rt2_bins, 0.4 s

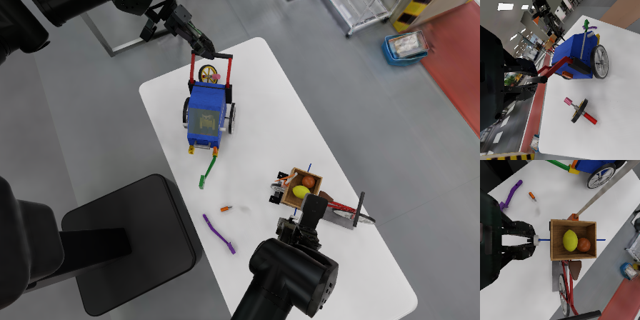R 580 -237 138, 20 20 -96, 70 -71 -1, 10. L 587 357 215, 46 -66 -59, 48 74 -47, 16. Camera 449 -166 899, 10 22 -97, 91 -42 0

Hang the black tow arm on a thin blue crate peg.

0 133 134 126 128 128 128 255 128 128 128 128 128 128 255
